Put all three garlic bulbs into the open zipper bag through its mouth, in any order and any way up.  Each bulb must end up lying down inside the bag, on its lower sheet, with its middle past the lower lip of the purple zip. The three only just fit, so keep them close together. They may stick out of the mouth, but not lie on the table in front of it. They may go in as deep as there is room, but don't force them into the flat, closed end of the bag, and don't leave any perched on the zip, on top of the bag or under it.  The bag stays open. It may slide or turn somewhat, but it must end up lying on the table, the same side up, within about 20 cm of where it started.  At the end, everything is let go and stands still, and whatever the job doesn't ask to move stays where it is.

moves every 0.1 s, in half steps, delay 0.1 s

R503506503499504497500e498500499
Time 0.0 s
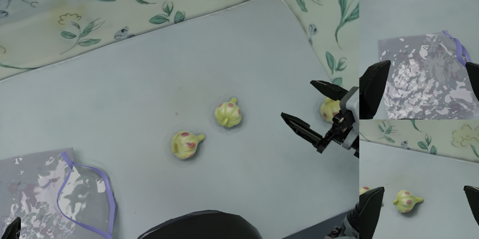C571 R551633304430527566570506571082e568642239 L424638254502560580600494502082e444635196

R515520511495512491500e497502497
R531542520490526483500e494504493
R548560525488538473500e490506487
R561572524485546463500e487508484
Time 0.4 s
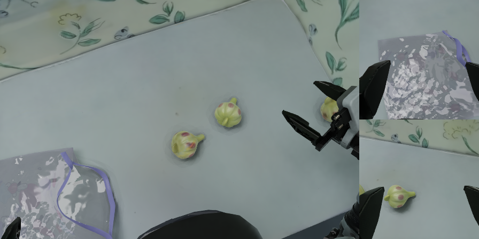C571 R555640307442536573579503561082e567643238 L424638254502560580600494502082e444635196

R575572519487550455500e487508484
R582566511488550451500e486508483
R585556504492548449500e486508483
R581540498493544449500e487506486
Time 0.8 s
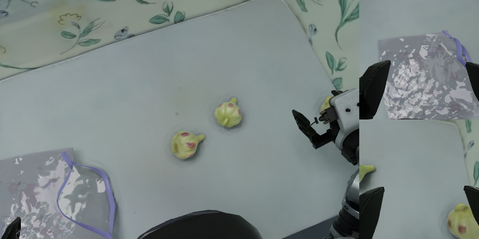C571 R569652309479554581592483535082e565644235 L424638254502560580600494502082e444635196

R570524495496536453500e488504486
R553510492499528462500e491504490
R535504493500518474500e494502493
R519500497499508487500e497502497
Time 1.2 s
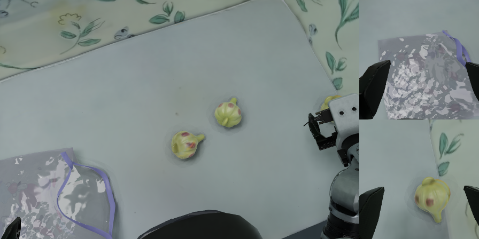C571 R579656308506558582591463519082e563645233 L424638254502560580600494502082e444635196

R507498499501504494500
R503498499
R502496501
R502494501
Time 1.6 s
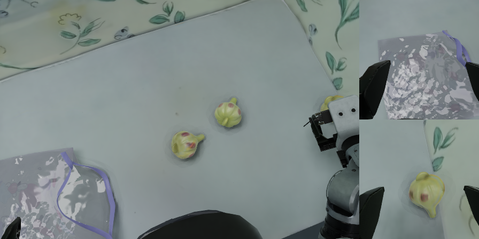C571 R579657308509558581590461518082e562645233 L424638254502560580600494502082e444635196

R502494501
R501494503
hold
hold
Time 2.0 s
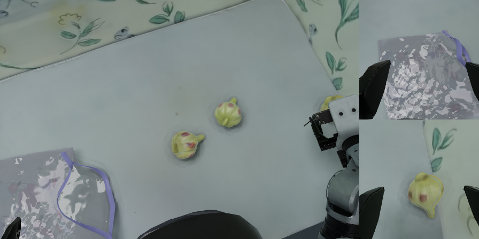C571 R580656308509557581590460518082e562645233 L424638254502560580600494502082e444635196

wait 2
R507516509503504497493
R513528516506508496493
R514536519508508497500
R510522513505504498500
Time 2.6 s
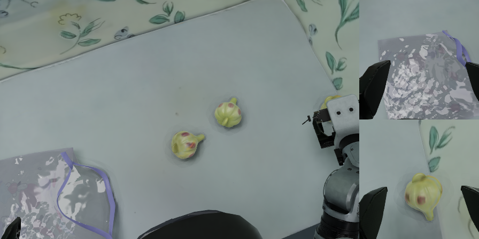C571 R582659310514555583590457513075e560646233 L424638254502560580600494502082e444635196

R506518511504504500492
R506518511504504500492
R506518511504504500500
R505518509504504500500
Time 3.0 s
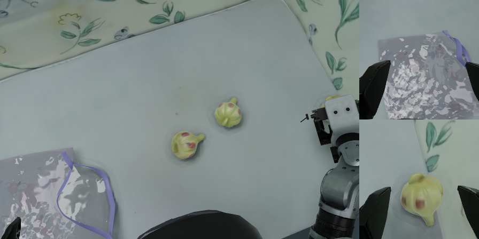C571 R583663312517552583589456510068e558647233 L424638254502560580600494502082e444635196

R503516508
R501516507504504500500
R503514508
R501512507
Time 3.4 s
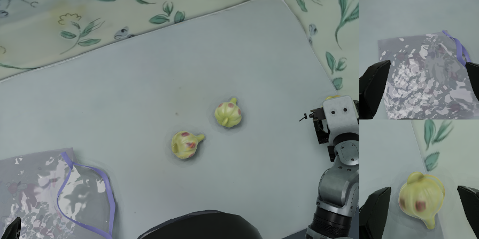C571 R584665313520550584589454506068e557647233 L424638254502560580600494502082e444635196

R500508504
hold
hold
R497498503
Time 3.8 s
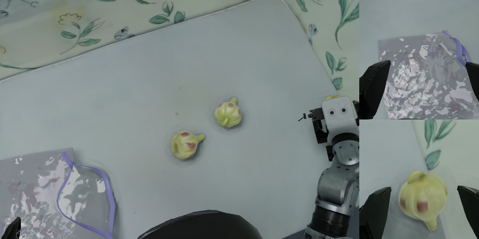C571 R584666313520550584589454506068e557647234 L424638254502560580600494502082e444635196

hold
hold
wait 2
R502514505502502501500
R507530509
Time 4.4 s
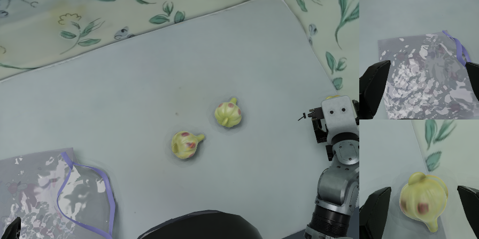C571 R584666314520550584589455506068e557647234 L424638254502560580600494502082e444635196

R510536511
R510534511
R510526511
R510524511
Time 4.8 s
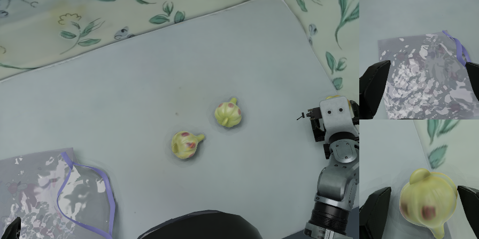C571 R586672316520550585589455505068e557647235 L424638254502560580600494502082e444635196

R507516505500500500494
R504508502500500500494
R500502500500500500488
R500502500500500500488
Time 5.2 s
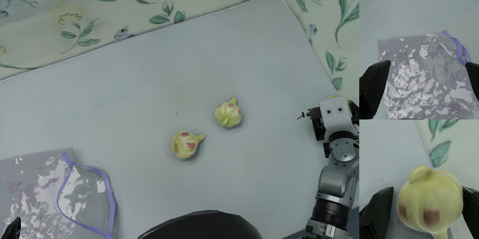C571 R587674317520549585589455505058e557647236 L424638254502560580600494502082e444635196

R500502500500500500488
R500502500500500500488
R498502499500500500488
R498502499500500500488
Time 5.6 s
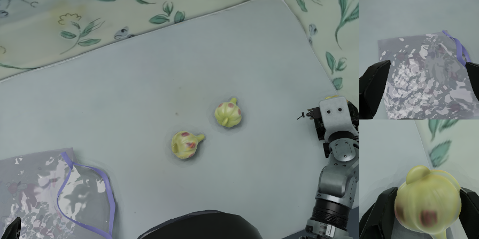C571 R587674317520549585589454505054e557647236 L424638254502560580600494502082e444635196

R498502499500500500494
R498500499500500500494
R498500499500500500494
R498502499499500502504
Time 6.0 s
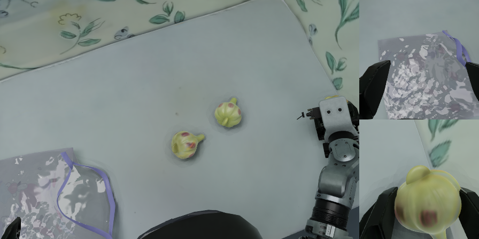C571 R587674317520549585589454505054e557647236 L424638254502560580600494502082e444635196

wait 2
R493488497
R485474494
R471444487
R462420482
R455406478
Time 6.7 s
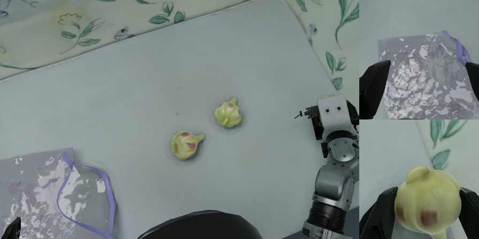C571 R582666315519550585590457506051e556647236 L424638254502560580600494502082e444635196

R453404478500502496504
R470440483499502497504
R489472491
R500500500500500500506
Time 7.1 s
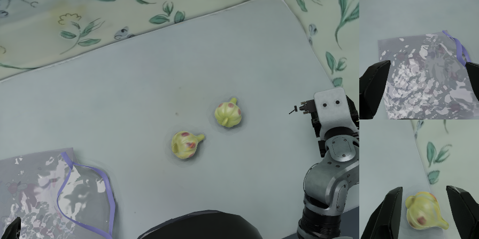C571 R576654313519550585590456505043e555647236 L424638254502560580600494502082e444635196

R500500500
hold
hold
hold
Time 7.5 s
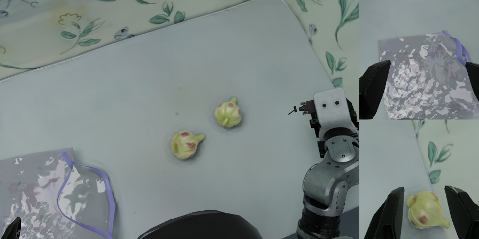C571 R575655313519549585590456506041e555648237 L424638254502560580600494502082e444635196

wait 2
R503500503498514506514
R505500504495530511505
R506504502492540514505
R509508499490542513500
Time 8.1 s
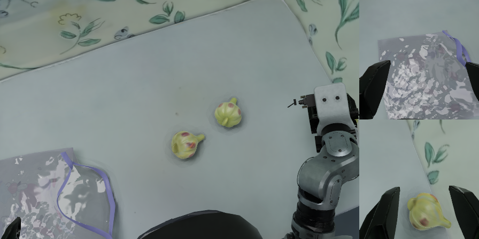C571 R575653314527551582592461494049e553647242 L424638254502560580600494502082e444635196

R509510499489542515509
R509508499492542514507
R509508499492544514510e445488552
R507508499494544513507e435484550
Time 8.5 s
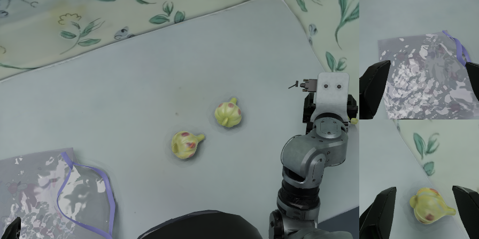C571 R575654315540557572591469473060e546646252 L424638254502560580600494502082e444635196

R512508497494544513509
R515506496495542511506
R510504498498542510508
R504506500500542511505e428460536
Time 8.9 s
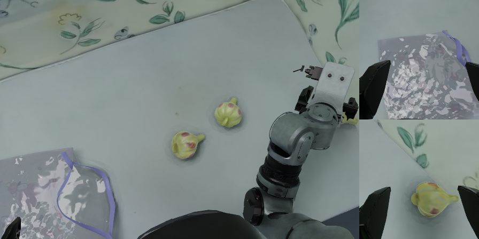C571 R577655315554562557582476449071e535641260 L424638254502560580600494502082e444635196

R503504503502540510506e429454535
R508500501503540508500
R511500500505540504505
R502500505507536505500
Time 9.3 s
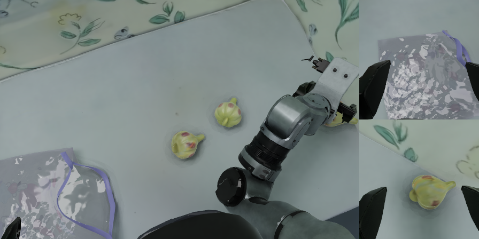C571 R579655314564564542567481428078e525634265 L424638254502560580600494502082e444635196

R499498508509536504500
R501494509512536503500
R498494510514536502500
R498492510515536500500
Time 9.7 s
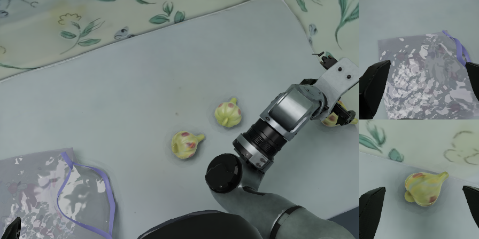C571 R581656312572564527547485413079e520629268 L424638254502560580600494502082e444635196

R496490514515536500500
R496488514516536498500
R496486514517536496500
R497486516517536496500
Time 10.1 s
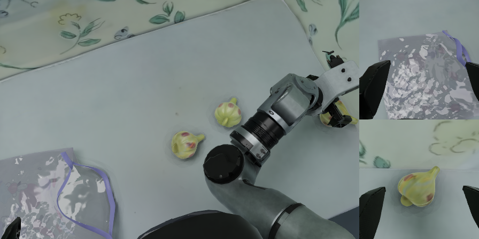C571 R582657310578562511523489403079e519625271 L424638254502560580600494502082e444635196

R497484516518536494500
R497484518518536494500
R491484520514520497500
R490482524512506498500
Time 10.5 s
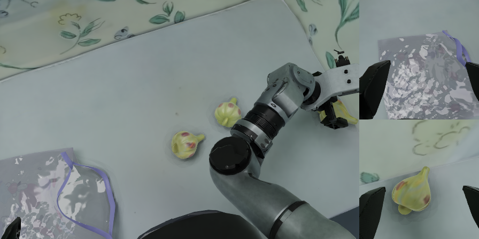C571 R583658309581559496499494400079e521624272 L424638254502560580600494502082e444635196

R490480524509496499500
R490480524507494499500
R492480525507494499500
R492480525507494499500
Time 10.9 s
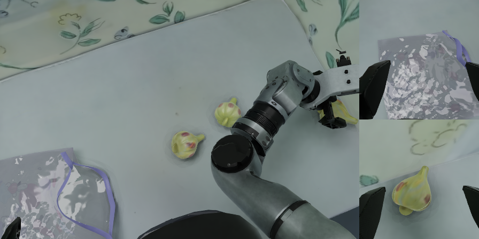C571 R582657310581559496498495400079e521623273 L424638254502560580600494502082e444635196

R493484521505494498500
R496488514
R499494506
R498498504
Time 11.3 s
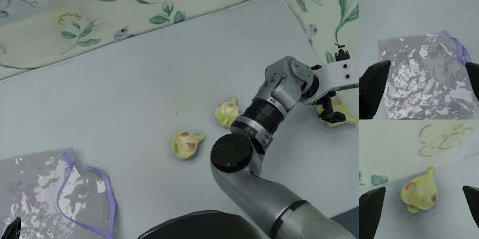C571 R582655312581559499501497400079e521623273 L424638254502560580600494502082e444635196

hold
hold
hold
hold
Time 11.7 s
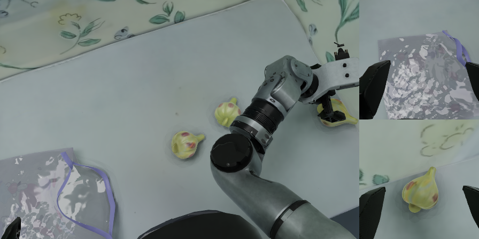C571 R582655312581559499501497400079e522623274 L424638254502560580600494502082e444635196

R511528500501506498500
R519556502501514498500
R518560499501514498500
R513564499500510500500
R517568496500506500500
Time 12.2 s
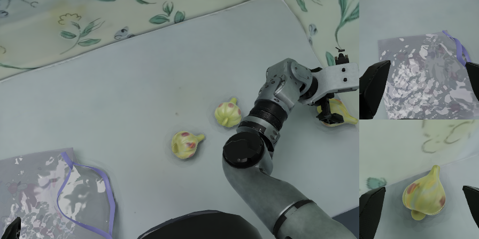C571 R585663313582557495494499400079e528626275 L424638254502560580600494502082e444635196

R519570495
R515568496
R507544494498502504494
R499524493498502504494
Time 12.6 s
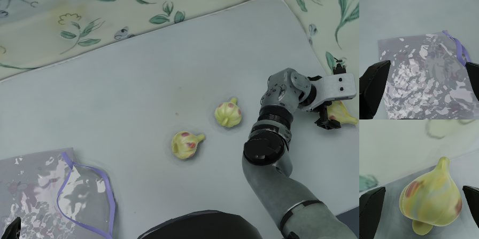C571 R589673314582557494493500400077e535629275 L424638254502560580600494502082e444635196

R497512492498502504488
R501508492497502501488
R501508492497502501488
R501508492497502501488
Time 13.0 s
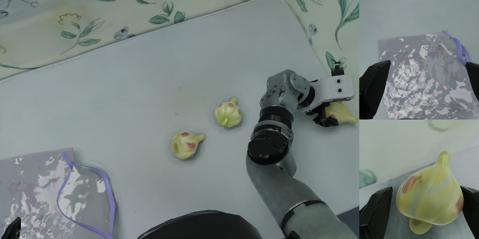C571 R588674314582558495494500400061e536629275 L424638254502560580600494502082e444635196

R504504491497502501488
R503504493498502499488
R498488495498500499488
R490474498500500500488
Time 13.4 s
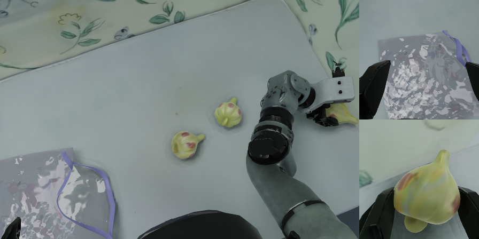C571 R588674313582557493493499400055e534628275 L424638254502560580600494502082e444635196

R482440497500500500494
R479412498501500498494
R478398495501500498494
R481392494501502498504
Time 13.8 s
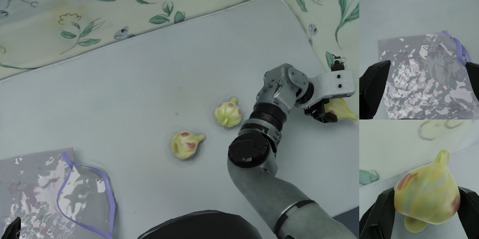C571 R583662312581558493493499400055e527625274 L424638254502560580600494502082e444635196

R488428497
R496464498
R499488502
R498488506
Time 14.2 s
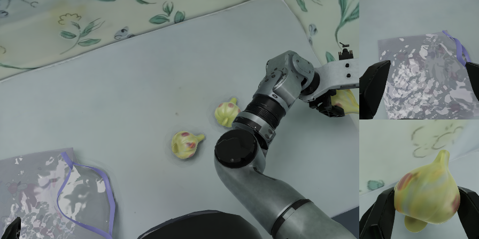C571 R582655311581558491491498400055e522622275 L424638254502560580600494502082e444635196

R497490507
R497490507
R497492507
R498496506
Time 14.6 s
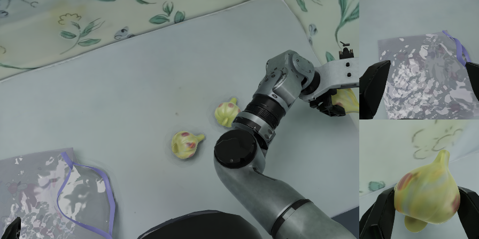C571 R582654312581558492492499400055e522622275 L424638254502560580600494502082e444635196

R498498504
hold
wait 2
R490500509500484500500
R480498515500468500500
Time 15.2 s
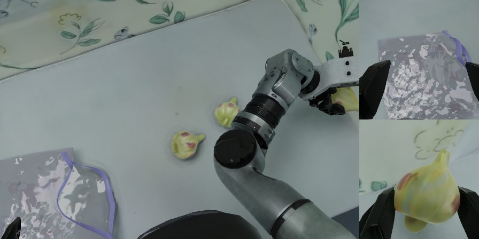C571 R581654312581558495495499400055e521622274 L424638254502560580600494502082e444635196

R475498518498458499500
R476496516499456497500
R476498516499456497500
R478498517498458499500
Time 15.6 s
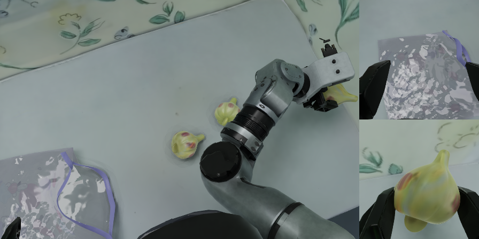C571 R575654316580558517522499403055e516624269 L424638254502560580600494502082e444635196

R478498517500458500500
R475500518500456500500
R474500515498456499500
R473498517498456499500
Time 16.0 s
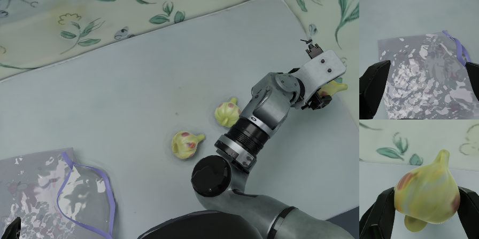C571 R571653320572558538548499412055e514626265 L424638254502560580600494502082e444635196

R471500516498456499500
R469500517497456501500
R469500517499456502500
R469500517499456502500
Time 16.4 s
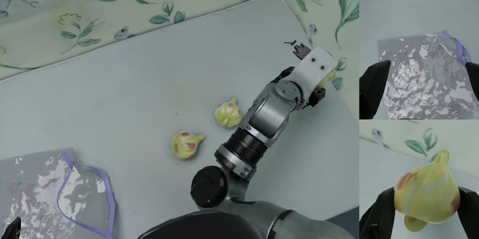C571 R565653323558558556570499429055e516630263 L424638254502560580600494502082e444635196

R471500516500456500500
R469500517500456500500
R470500515500456500500
R470500515500456500500
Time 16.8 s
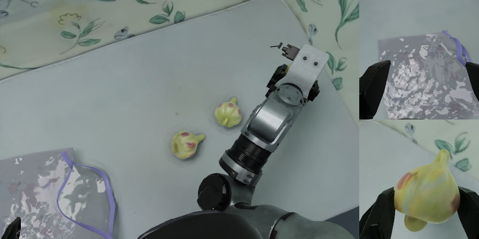C571 R560653327541558571587499451055e519634262 L424638254502560580600494502082e444635196

R470500515497456501500
R467500516497456501500
R468504514497456501500
R467508512497456501500
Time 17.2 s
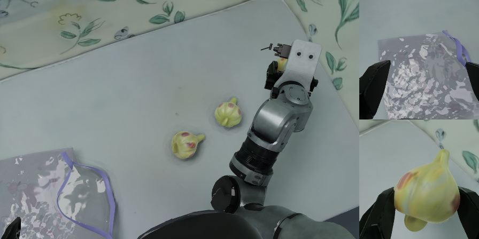C571 R554652331520558579597499477055e526637262 L424638254502560580600494502082e444635196

R471506512497460501500
R474504510499464502500
R481504509499472502500
R490506502498484504500
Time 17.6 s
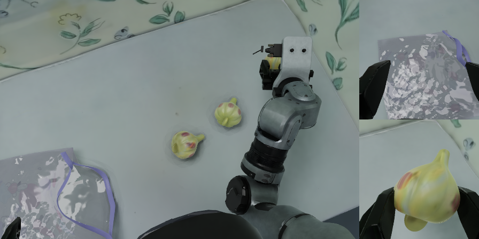C571 R550652333502558581600498499055e531639262 L424638254502560580600494502082e444635196

R493506501498486504500
R495508502499484502500
R494506504499482502500
R491506505499482502500
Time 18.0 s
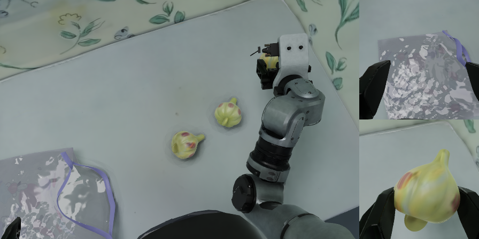C571 R547652334493558581599499510055e534640263 L424638254502560580600494502082e444635196

R495506502499486502500
R501506498499494502500
R506506496
R510506498
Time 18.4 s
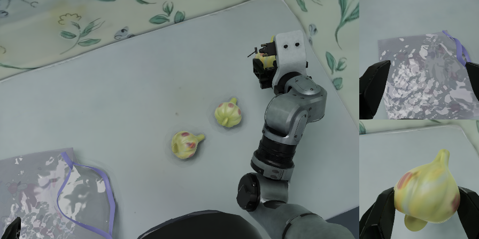C571 R545652335487558580599499517055e535640263 L424638254502560580600494502082e444635196

R510506498
R511506496
R511504496
R507500499
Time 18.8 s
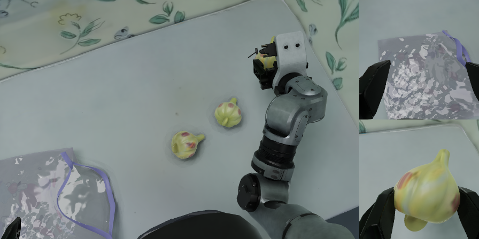C571 R546652335487559580599499516055e536640263 L424638254502560580600494502082e444635196

R504498500
hold
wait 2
R491498501500496500500e502500501
R469492506502486501500e501498503
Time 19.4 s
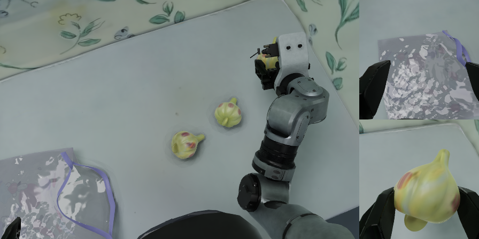C571 R546652335487558580599500516055e536640263 L424638254502560580600494502082e444635196

R433484510505470498500e498498504
R393478511510454498500e497498503
R359472505512440497500e494496504
R332470491512428497500e493494506
